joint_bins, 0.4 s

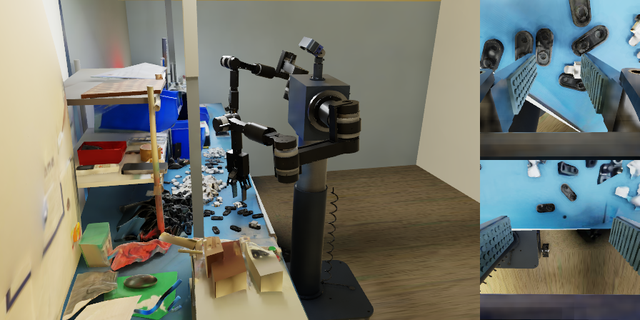R joints 18 5 -113 98 104 28, 324 -430 233, 2 1 -100, 1 -100 -1, 84. L joints 6 73 -81 91 -86 73, 347 96 73, -5 -5 -100, 68 -73 0, 43. Camera 521 1776 857, -10 -93 -34, -99 10 0

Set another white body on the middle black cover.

128 128 128 128 128 128 255 131 165 159 142 125 129 135
